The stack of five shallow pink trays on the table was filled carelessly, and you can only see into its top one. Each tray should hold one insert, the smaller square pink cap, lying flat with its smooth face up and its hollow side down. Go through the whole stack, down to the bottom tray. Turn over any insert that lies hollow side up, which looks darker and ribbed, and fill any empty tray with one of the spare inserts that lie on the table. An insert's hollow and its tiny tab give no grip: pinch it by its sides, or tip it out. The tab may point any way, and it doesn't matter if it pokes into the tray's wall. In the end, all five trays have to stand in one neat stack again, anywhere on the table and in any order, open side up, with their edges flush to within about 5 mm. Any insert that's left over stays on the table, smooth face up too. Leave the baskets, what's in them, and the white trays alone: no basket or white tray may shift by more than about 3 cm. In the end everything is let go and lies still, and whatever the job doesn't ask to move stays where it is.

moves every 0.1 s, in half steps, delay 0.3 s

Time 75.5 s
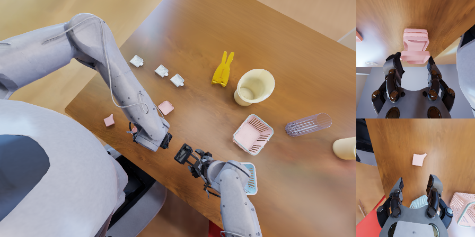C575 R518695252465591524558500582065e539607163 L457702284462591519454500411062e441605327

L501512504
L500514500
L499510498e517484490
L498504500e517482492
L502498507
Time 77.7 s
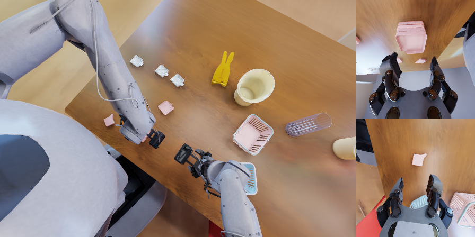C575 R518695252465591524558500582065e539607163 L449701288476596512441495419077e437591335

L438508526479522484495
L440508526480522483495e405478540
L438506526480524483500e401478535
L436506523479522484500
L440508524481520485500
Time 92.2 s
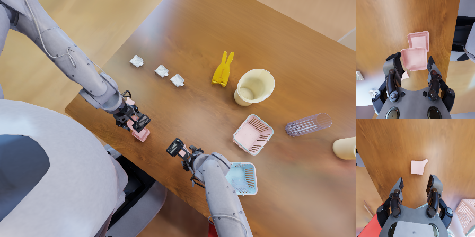C575 R512707256474594521563500577065e541613172 L453696291525594478436499423062e388594350

L488498489
L492498492
L497498497
hold
hold
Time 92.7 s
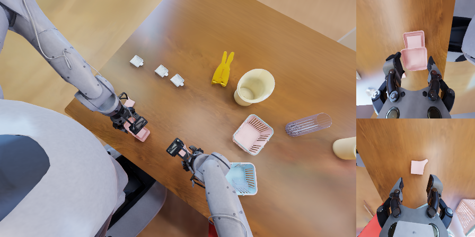C575 R512707256474594521563500577065e541613173 L451696289526594478437499422062e388595350

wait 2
R498510508 L515510491
R495522513 L528520480
R488528516 L535526476
R486530515 L533526477
R486530513 L522522485
R487530511 L513518491
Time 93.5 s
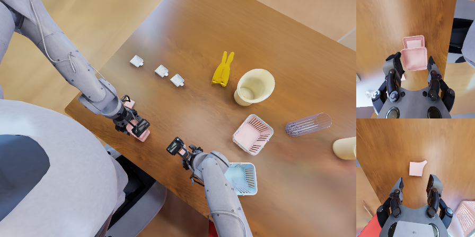C575 R512710258474594521564500577065e540615175 L455699286526594478437499422062e392597349

R490526508 L507516496
R490522506 L504516499
R495512503 L502510500
R496504501 L500504500
hold
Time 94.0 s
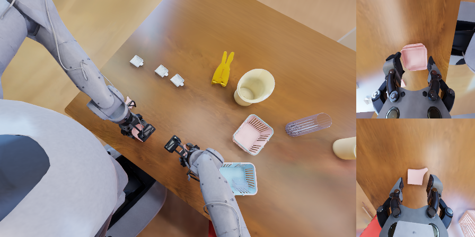C575 R510717261474594521564500577065e539618179 L458703283526594478437499422062e398601348

hold
R500500502500502502463 L502502500500500500516
R500500502500502502463 L502502500500500500516
R502500500500500500474 L502500500500500500513
R500502498500500500487
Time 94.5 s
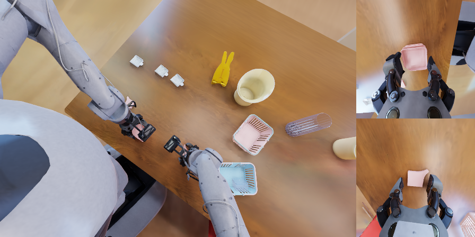C575 R509718261473594521564501577054e539619179 L458704283526594478437499422064e398602348

R501502496500500500487
R501502496500500500487
R501502496
R501502496 L501478504
R501504496 L504454509
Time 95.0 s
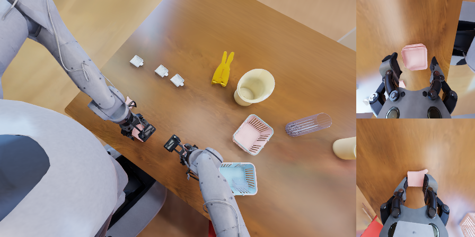C575 R509717261473594522564500577041e539619179 L458704284526594478437499422077e398601348

R501504496 L514454533499502498500e463474507
R501502496 L523466557497502495500e453476507
R501502496 L521478563
R501484496 L523484564501496496506
R501464496 L525486566499498496506
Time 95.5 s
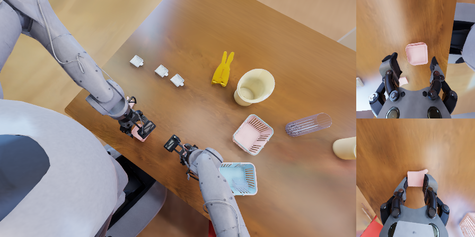C575 R509717261473594522564500577041e539619179 L460696289526594476436498424077e394597349

R501452502 L524490568499498496505
R493440511 L524490570
R484430515 L523488572499498498500
R481432518502498499490 L524488568e480498499
R465452524502494499490e499506510 L522490567499498496506e482502498
